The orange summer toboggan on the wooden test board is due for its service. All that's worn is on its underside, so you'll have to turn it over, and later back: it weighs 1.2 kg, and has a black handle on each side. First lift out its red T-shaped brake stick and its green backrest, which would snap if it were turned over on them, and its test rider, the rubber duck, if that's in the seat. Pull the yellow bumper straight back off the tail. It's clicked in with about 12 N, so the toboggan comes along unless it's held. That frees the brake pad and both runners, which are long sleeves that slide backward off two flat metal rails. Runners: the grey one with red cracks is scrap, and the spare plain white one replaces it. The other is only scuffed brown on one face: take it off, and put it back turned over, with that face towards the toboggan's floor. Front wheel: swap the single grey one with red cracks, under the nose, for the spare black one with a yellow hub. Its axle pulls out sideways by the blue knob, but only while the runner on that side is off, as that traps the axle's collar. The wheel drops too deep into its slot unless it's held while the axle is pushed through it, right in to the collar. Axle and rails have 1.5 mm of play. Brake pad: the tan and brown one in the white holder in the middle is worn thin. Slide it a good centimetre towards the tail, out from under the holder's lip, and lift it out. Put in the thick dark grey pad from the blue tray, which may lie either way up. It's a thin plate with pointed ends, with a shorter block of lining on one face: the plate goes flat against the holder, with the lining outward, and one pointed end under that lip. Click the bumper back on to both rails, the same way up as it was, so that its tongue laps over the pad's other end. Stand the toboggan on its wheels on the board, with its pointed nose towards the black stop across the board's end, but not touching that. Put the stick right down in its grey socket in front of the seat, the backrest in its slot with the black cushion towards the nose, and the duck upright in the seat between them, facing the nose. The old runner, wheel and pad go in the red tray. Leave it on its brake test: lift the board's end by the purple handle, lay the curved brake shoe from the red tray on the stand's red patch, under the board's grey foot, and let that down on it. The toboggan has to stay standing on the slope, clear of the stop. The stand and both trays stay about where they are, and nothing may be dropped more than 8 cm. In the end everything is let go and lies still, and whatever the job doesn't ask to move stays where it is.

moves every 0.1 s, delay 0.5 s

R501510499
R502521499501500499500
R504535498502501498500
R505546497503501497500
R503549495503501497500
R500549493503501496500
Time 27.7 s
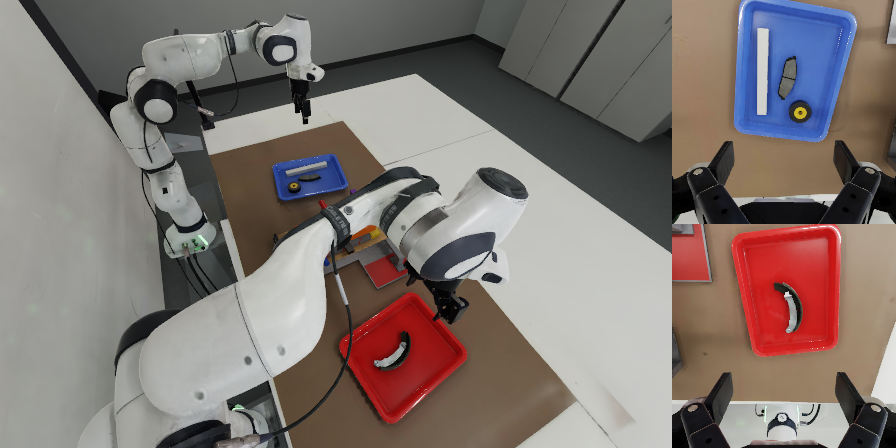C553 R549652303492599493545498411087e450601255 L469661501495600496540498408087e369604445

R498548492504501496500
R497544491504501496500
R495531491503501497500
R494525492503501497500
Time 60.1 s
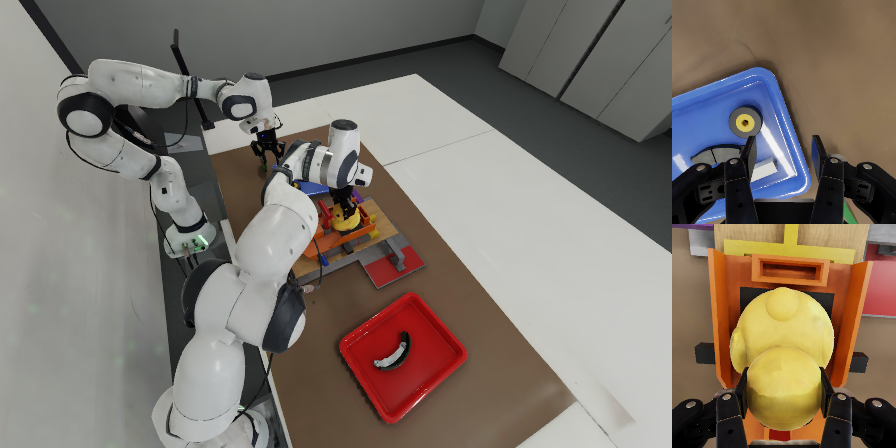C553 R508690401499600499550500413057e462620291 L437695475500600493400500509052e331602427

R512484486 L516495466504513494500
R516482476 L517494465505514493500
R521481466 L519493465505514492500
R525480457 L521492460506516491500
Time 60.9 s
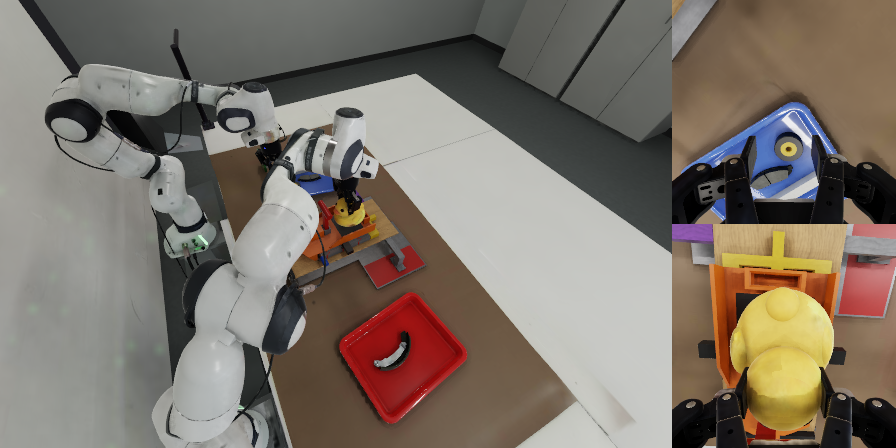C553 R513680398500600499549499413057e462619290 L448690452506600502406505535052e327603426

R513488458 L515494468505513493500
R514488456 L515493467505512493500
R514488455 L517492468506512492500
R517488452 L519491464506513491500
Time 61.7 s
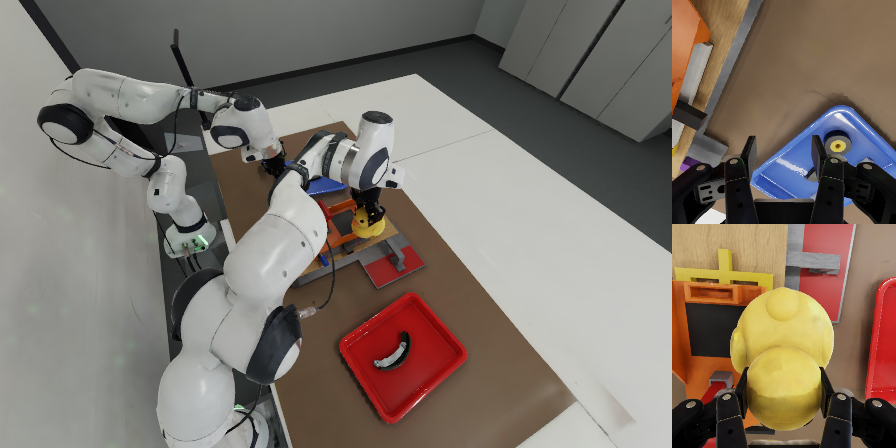C553 R527673379500600499549499413056e462613280 L457686434519598511418509557052e326603426

R512492459 L516494469505510493500
R512493457 L517494468505509493500
R513494456 L520494467506510492500
R516494453 L523493463507511491500
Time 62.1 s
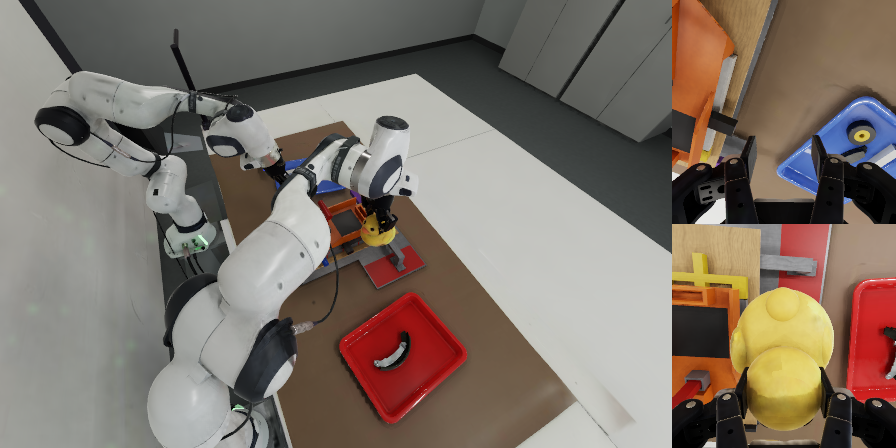C553 R534670370500600498549499413056e461610276 L462684425527595515426511566052e326603425

R511495460 L520496468505509494500
R512496459 L520497467505509494500
R513496458 L523496467506509493500
R516497454 L527495463507510491500
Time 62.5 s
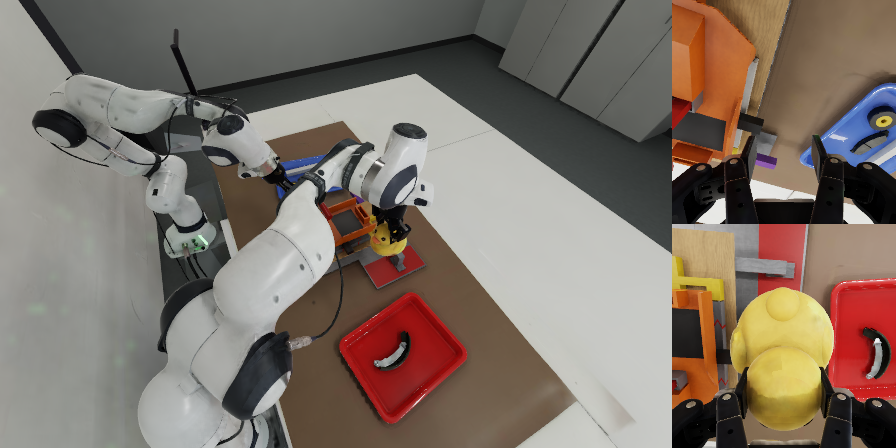C553 R541669359500600498549498413056e461609272 L466681417536591520433510574052e326604424

R511497461 L523497469505508493500
R512498460 L523498469506507494500
R513498459 L524497469507508494500
R516498456503499500490 L527495466508508492500
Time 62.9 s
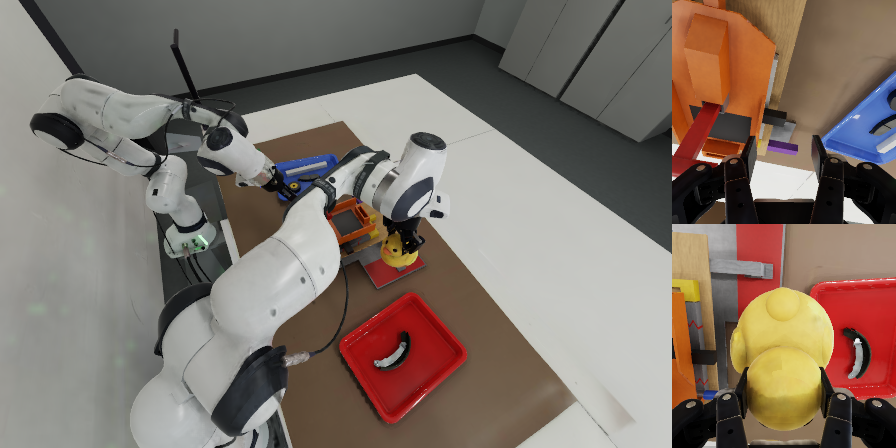C553 R546668351500600498549498413056e460608269 L469679410544587524440509580052e326604423

R511498463503499500490 L523497470505507494500
R513498462503499500490 L523501474503506495500
R514498461503499499490 L524503479503506496500
R517498458503500499490 L526505481503506496500
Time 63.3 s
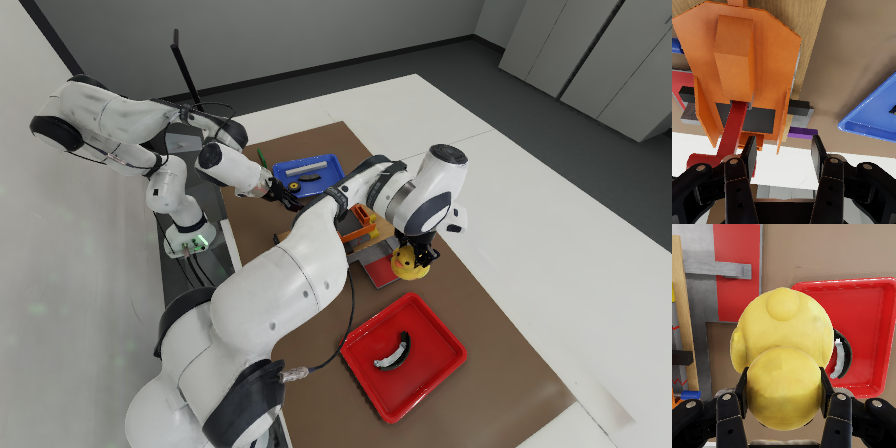C553 R553668340499600497549498413056e461607266 L473677402553580528447505585052e327604420

R512498465503500499490 L522506483501505497500
R513500464503500499490 L521509487499503499500
R514502463503499499490 L520511491498502500500
R518504460503499499490 L521513494497502501500
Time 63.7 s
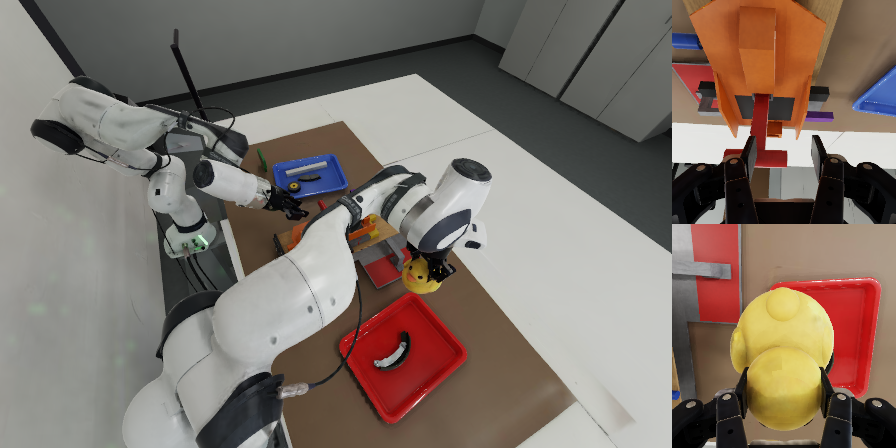C553 R560668329499600498550499413056e462606264 L478676394561572532453501588052e331603417

R514503467503499499490 L518512494497502501500
R515508467503500499490 L515510493496502501500
R517512467503500499490 L512506492496502501500
R521517464503499499490 L509504491497502500500
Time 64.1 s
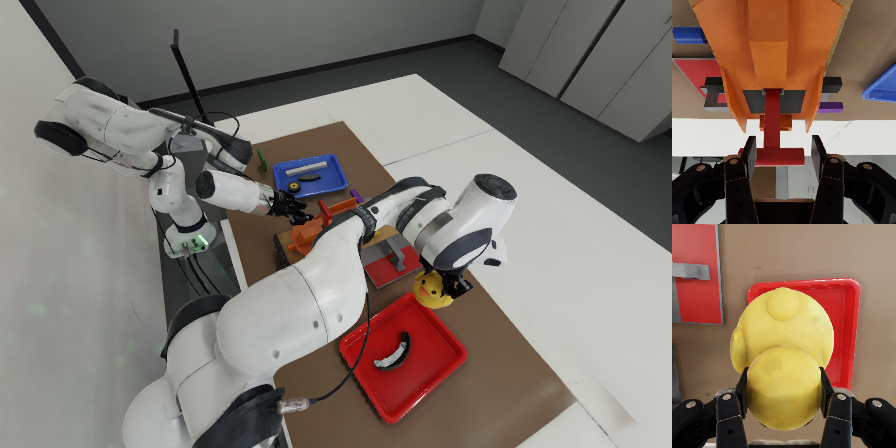C553 R565668320498600498549499413056e463606262 L481677392564569533455499589052e334603416

R517515471503499499490 L508502491497502500500
R517519471503499499490 L507502491497502500500
R517522472503500499490 L507502492497502500500
R519526469503500498490 L507502492497502500500
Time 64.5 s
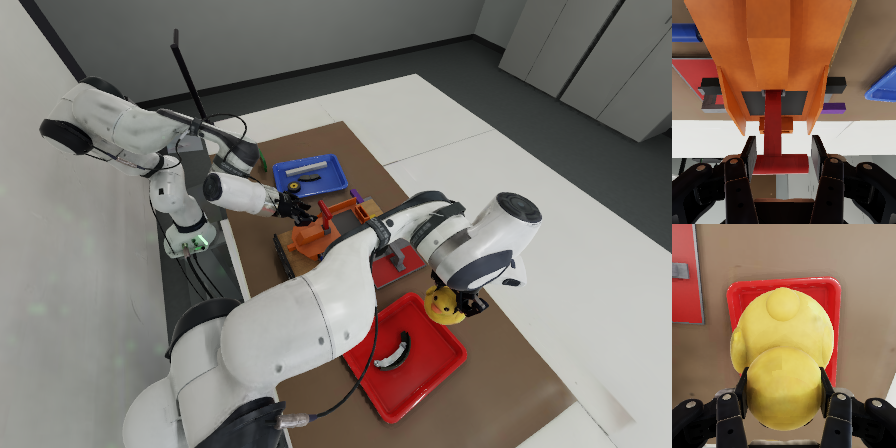C553 R571669309498600498549499413056e464607260 L484679393564570533455498589052e338603416

R515521474503500498490 L507502492497502500500
R515524473503499499490 L507502492497501500500
R514526473503499499490 L507503492497501500500
R516530471503499499490 L507503493497501501500
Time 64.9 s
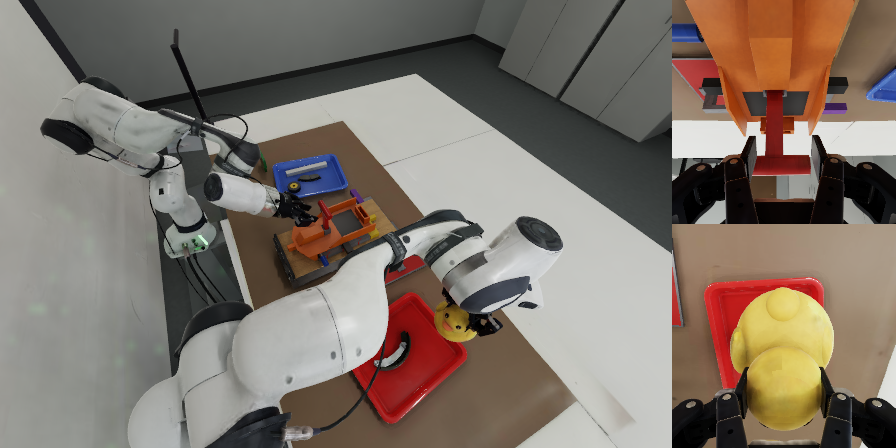C553 R577674299498600498550499413056e466607259 L484679393564570533456498590052e338602416

R513524476503500499490 L506503494
R514526475503500499490 L506503495
R515526474503500498490 L506503495
R517529471503499498490 L505503495
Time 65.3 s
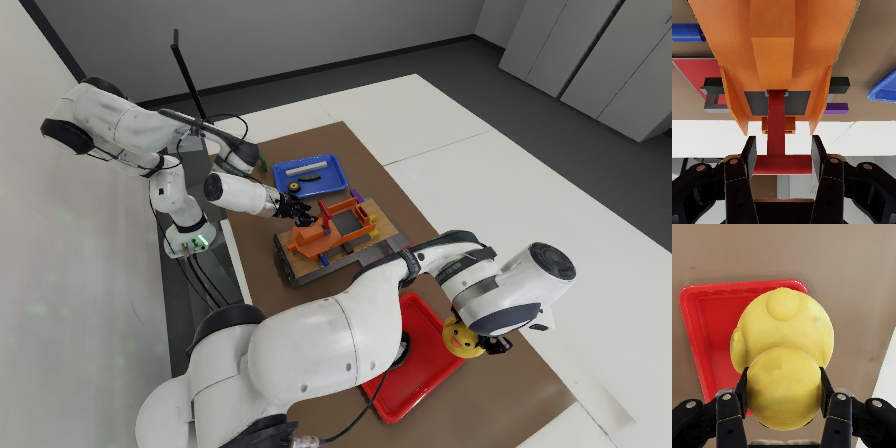C553 R582681292498600498549499413056e469608258 L484679392564570532456499590052e338602416

R512524475503499498490 L505502495
R513525474503500499490 L505502495
R514526474503500499490 L505502495
R517529471503500498490 L505503495
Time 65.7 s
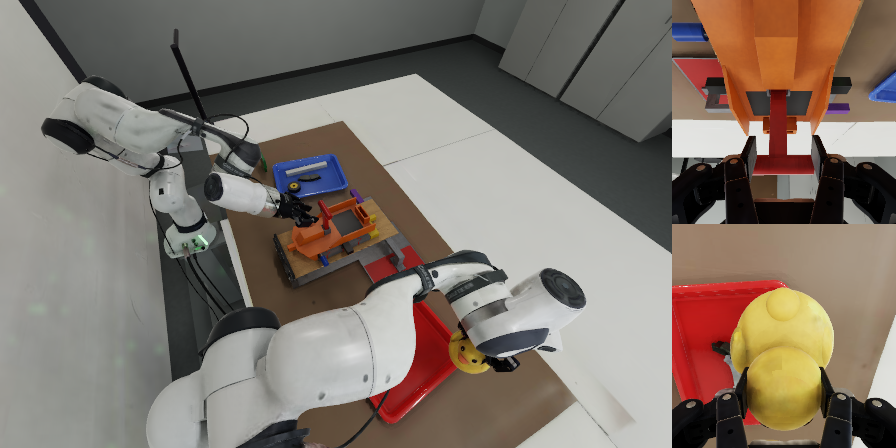C553 R588690284498600498549499413056e473611257 L485679392564570532456499590052e339602416

R514523476503499498490 L505503496
R515525475503499498490 L505503496
R516526475503500499490 L504502496
R517526474503500498490 L504502497
